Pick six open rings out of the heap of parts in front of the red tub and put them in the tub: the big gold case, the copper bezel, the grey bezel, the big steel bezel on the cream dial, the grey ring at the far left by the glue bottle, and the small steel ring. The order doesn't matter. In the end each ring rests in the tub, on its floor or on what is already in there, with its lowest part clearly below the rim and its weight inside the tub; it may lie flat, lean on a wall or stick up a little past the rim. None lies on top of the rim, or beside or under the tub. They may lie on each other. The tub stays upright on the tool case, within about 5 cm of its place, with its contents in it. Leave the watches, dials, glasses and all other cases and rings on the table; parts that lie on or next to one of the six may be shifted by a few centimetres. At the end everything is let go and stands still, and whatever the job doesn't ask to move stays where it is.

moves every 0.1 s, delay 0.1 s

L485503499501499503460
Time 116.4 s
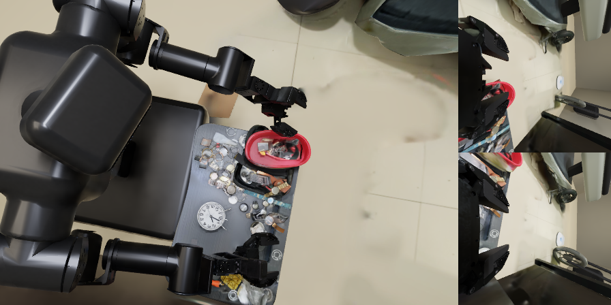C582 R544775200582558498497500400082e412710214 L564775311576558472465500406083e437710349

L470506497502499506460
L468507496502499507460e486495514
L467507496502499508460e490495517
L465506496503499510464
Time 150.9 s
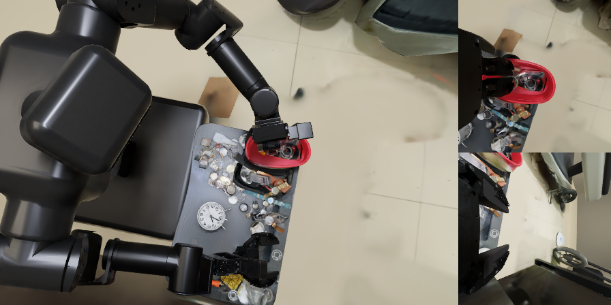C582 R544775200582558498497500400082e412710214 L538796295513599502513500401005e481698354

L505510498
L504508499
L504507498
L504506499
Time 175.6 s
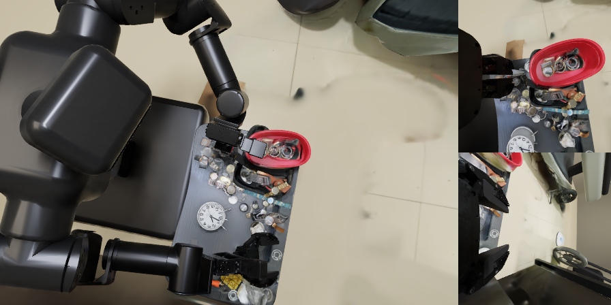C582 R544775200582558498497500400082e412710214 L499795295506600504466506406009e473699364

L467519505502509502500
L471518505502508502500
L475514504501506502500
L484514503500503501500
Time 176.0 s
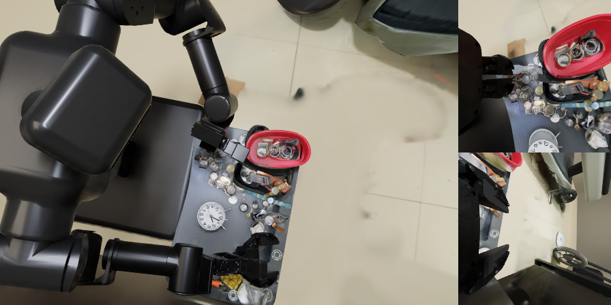C582 R544775200582558498497500400082e412710214 L488801297504600506454507411009e470700364

L489514502
L492513502
L493510501
L495508501501501501500
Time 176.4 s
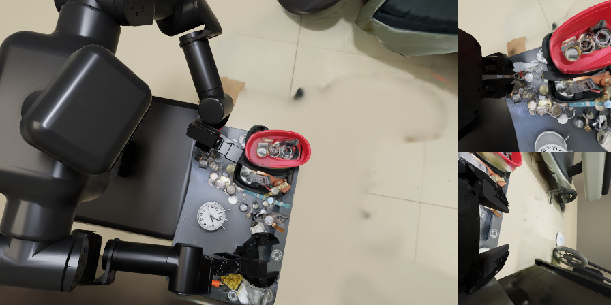C582 R544775200582558498497500400082e412710214 L484806297504600506453507412009e469701363

L495508500
L496507500
L497507501
L497506501
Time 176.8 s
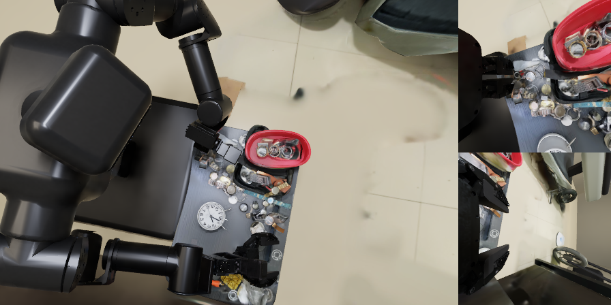C582 R544775200582558498497500400082e412710214 L483809297503600506452507413009e468702362

L496504500
L497502500
L498501500
hold
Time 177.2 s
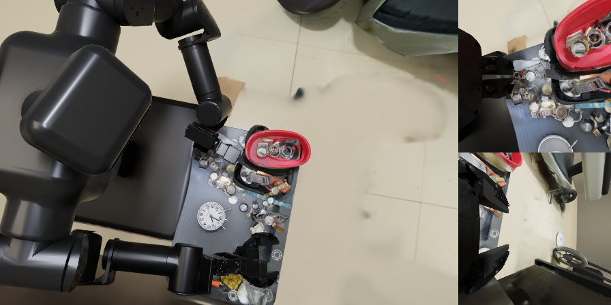C582 R544775200582558498497500400082e412710214 L482810298503600507452507413009e468702361

hold
L500505498
L502510498
L503510498
L505508498
L504506497
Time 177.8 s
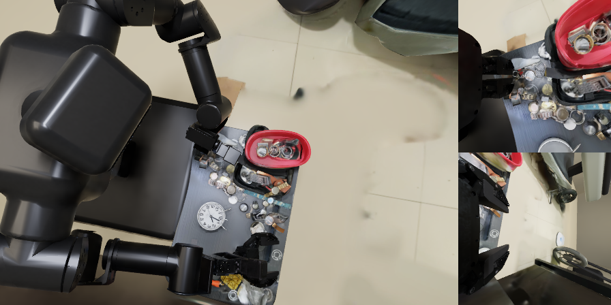C582 R544775200582558498497500400082e412710214 L482814297503600507452507413009e468703359

L503504498
L503505499
L502506500
L502505500
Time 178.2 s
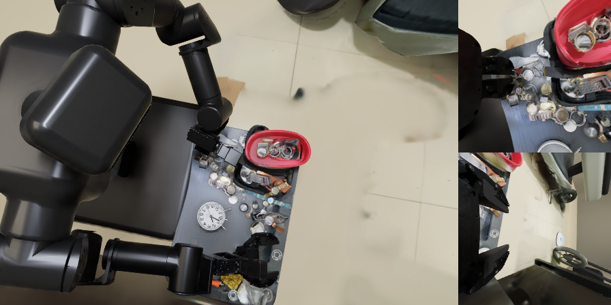C582 R544775200582558498497500400082e412710214 L483816296503600506452507413009e469703357

L502503500
L502501499
hold
hold
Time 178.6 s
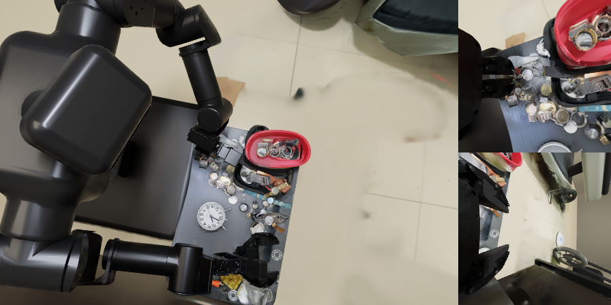C582 R544775200582558498497500400082e412710214 L483817296503600506452507413009e469704357

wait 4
L501500501500500500492
L501499501500500500492
L502499502500500499495
L502499502
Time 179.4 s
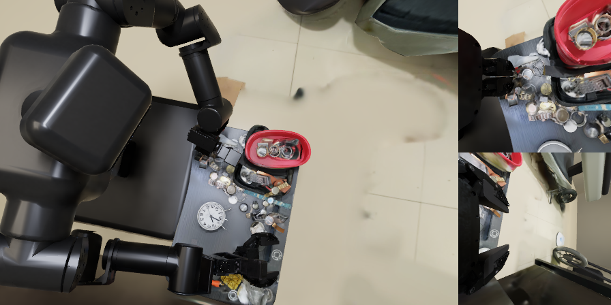C582 R544775200582558498497500400082e412710214 L483817296503600506452507413003e469704357

hold
hold
hold
hold
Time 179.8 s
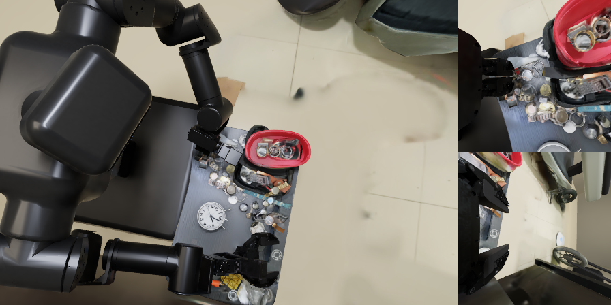C582 R544775200582558498497500400082e412710214 L484817296504600506452507413003e469703357

hold
L500498500
L499492498
L498487496
L498483496
L499481498
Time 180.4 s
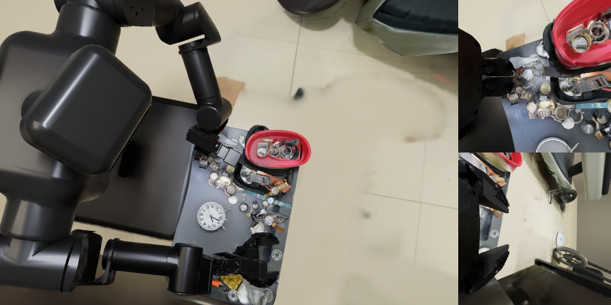C582 R544775200582558498497500400082e412710214 L483813296504600506452507413003e468703358

L500488499
L501496499
hold
hold
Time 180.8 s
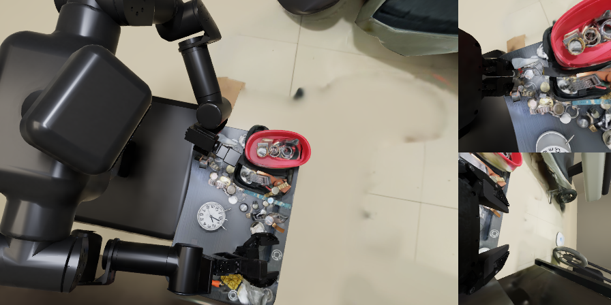C582 R544775200582558498497500400082e412710214 L483809295504600506452507413003e469702360

L507484499
L513468499
L530460495498498499498
L541461494497497499498
L545471494497497498498
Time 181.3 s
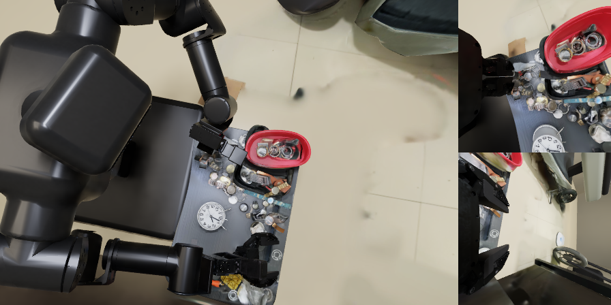C582 R544775200582558498497500400082e412710214 L489798295503600505453506412003e472700363

L542479494497498498498
L537484496497498499498
L539489495497497499498
L541495496498497498498
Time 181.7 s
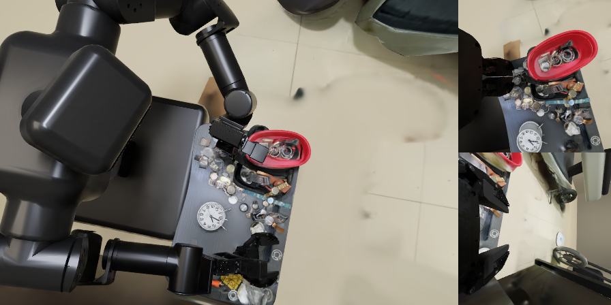C582 R544775200582558498497500400082e412710214 L504790293504600502456503410003e479697362

L541497494498498498498
L539503494498498499498
L537508495498498499498
L531510496
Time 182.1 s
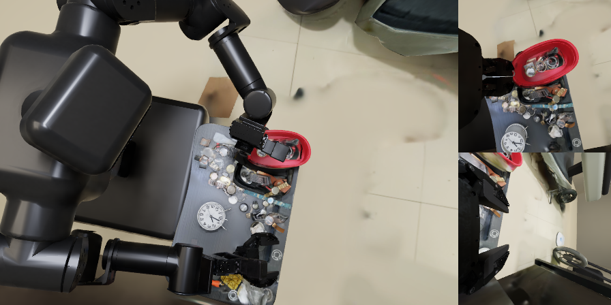C582 R544775200582558498497500400082e412710214 L518791291505600499459501409002e485695358

L523507497499499499498
L515509497e503501489
L509512499
L505511498
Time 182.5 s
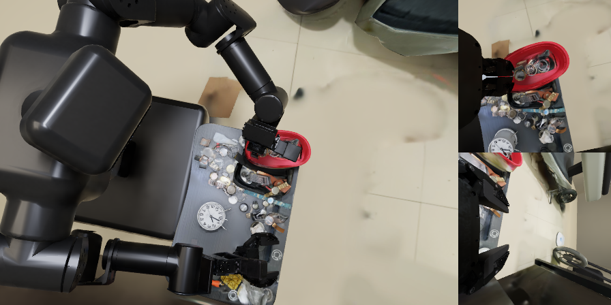C582 R544775200582558498497500400082e412710214 L527795291506600498460500408002e488694353

L504509499
L505507498
L505506498
L505506498
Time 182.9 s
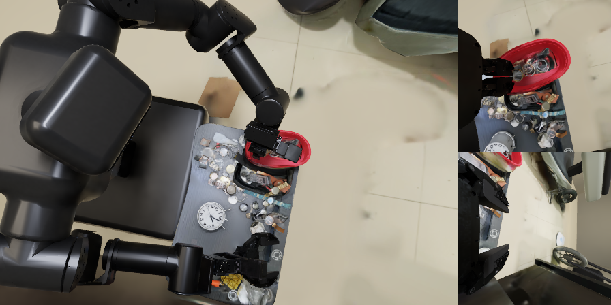C582 R544775200582558498497500400082e412710214 L528799291506600498460500408002e489694350

L506506498
L505505498
L503502499
L502500499
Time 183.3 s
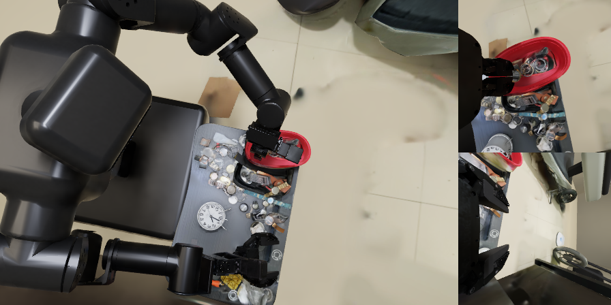C582 R544775200582558498497500400082e412710214 L529801290506600498460500408002e490694348

L502499499
L502499499
L502499499
L501499499
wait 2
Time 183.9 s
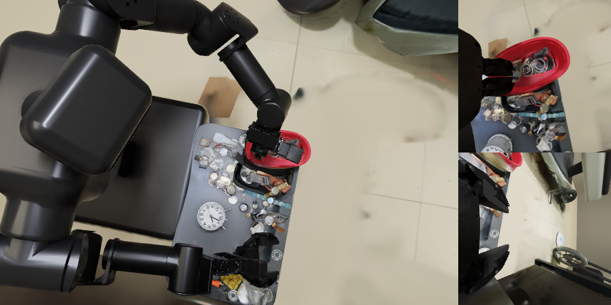C582 R544775200582558498497500400082e412710214 L529801290506600498460500408002e490694348

hold
L500500499500500500529
L500499499500500500529
L498482500499496499523
L496466501499493498510
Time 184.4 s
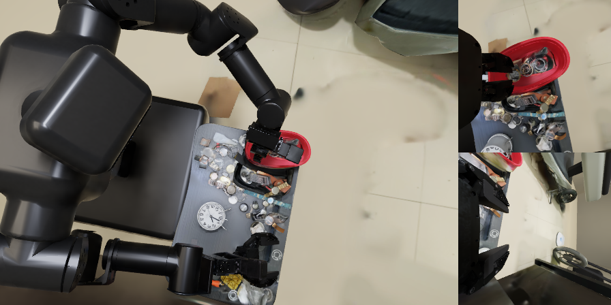C582 R544775200582558498497500400082e412710214 L529799290506600498461500408023e489694350

L486458503498489497500
L476458504498487496500
L473473504498490498500
L479488503498495499500
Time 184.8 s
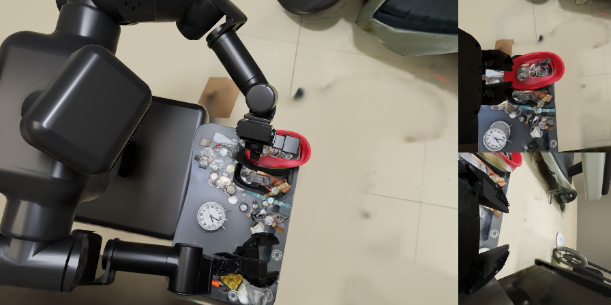C582 R544775200582558498497500400082e412710214 L524784291512599498475501403029e482696360

L487496503
L490497503500498500500
L492497502
L492497502500498500500
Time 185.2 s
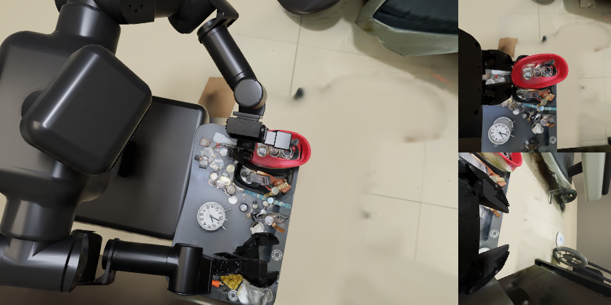C582 R544775200582558498497500400082e412710214 L519781292513599497479500402029e477697365

L493497502
L492497503500498500500
L494498502
L496500502
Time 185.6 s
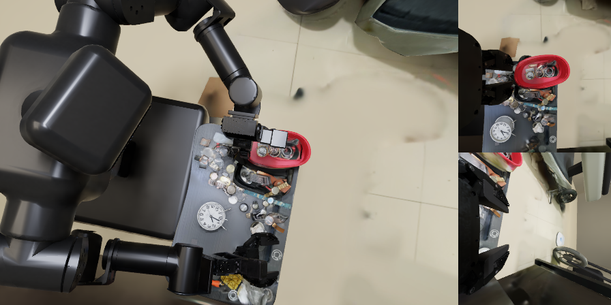C582 R544775200582558498497500400082e412710214 L517780292514599497481500402029e475697366

hold
hold
hold
hold
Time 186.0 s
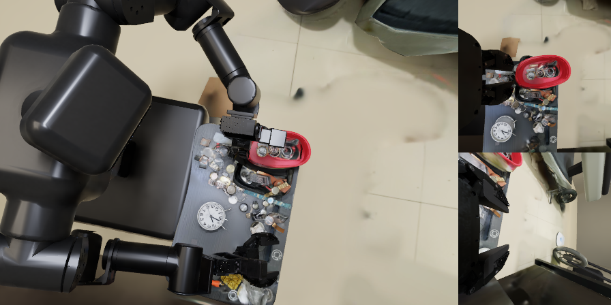C582 R544775200582558498497500400082e412710214 L516780293513599497481500402029e474697367

hold
hold
hold
hold
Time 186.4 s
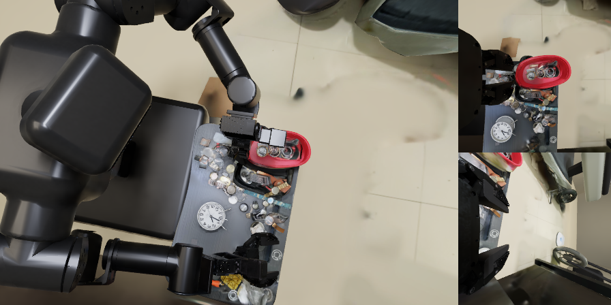C582 R544775200582558498497500400082e412710214 L516780293513599497481500402029e474697367

hold
hold
hold
hold
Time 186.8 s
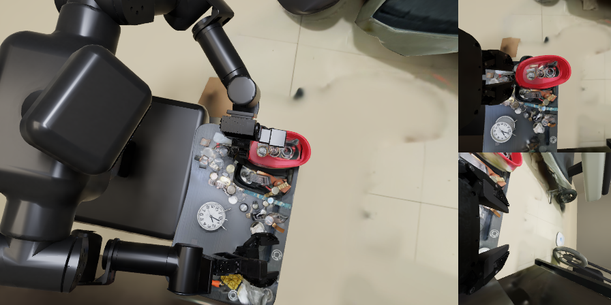C582 R544775200582558498497500400082e412710214 L516780293513599497481500402029e474697367

hold
hold
hold
hold
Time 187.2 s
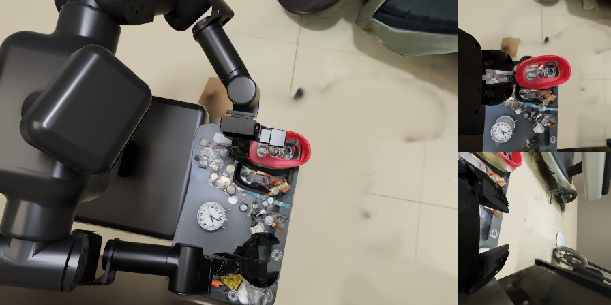C582 R544775200582558498497500400082e412710214 L516780293513599497481500402029e474697367

done
